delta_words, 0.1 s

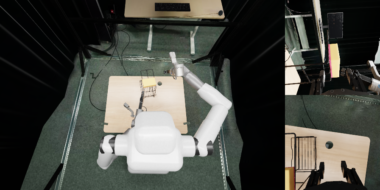R 197 1015 572, -12 88 46, 98 4 17, 37. L -11 1065 399, 17 0 98, 0 -100 0, 50. Camera 1345, -1 94 34, 100 1 0

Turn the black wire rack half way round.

R open 1 L left 6 near 5 tipaway 0 open 1
